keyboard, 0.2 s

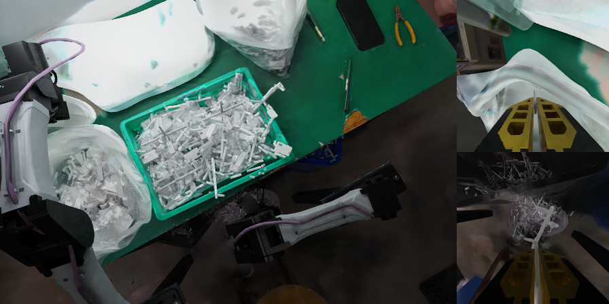R 95 1130 -56, -16 99 2, 73 11 68, 4. L -459 680 204, -59 80 3, 78 56 28, 4. Camera 749, 0 99 17, 100 0 0

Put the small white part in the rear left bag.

R> f30 w1 l1 x4 L> x4
